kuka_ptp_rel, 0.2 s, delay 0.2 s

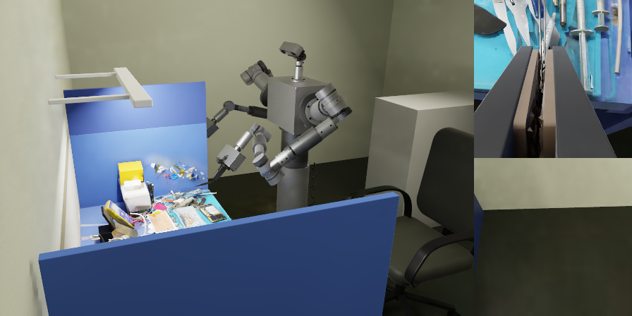R joints 60 -106 -68 -133 32 54 -10, 366 -443 120, 78 0 -63, -2 -100 -2, 78. L joints 29 107 -15 -95 -13 108 -110, 367 2 80, 67 5 -74, 7 -100 0, 1. Camera 896 1738 838, -32 -88 -34, -94 34 0

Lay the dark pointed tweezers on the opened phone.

L: PTP_REL {A1 0.25, A2 -1.01, A3 -0.32, A4 -1.69, A5 -0.02, A6 0.73, A7 0.23}
L: GRIP(0.0)
